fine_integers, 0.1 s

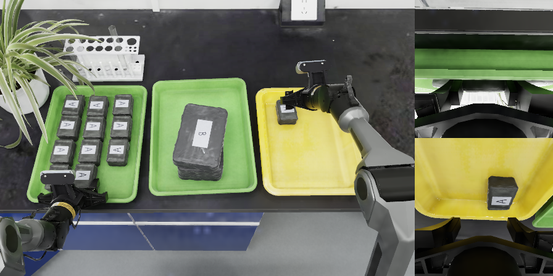R 540 -246 92, 57 6 -82, -11 99 0, 81. L 300 342 35, 76 1 -65, -3 100 -1, 53. Camera -25 6 896, 48 1 -88, 2 -100 -1
54009,-24577,9217,-1330,25305,460,8066,30045,34172,3529,-343,22769,13,5293

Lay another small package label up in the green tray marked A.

54015,-24566,9222,-1319,25318,443,8124,30148,33924,3011,-122,22873,-37,1237
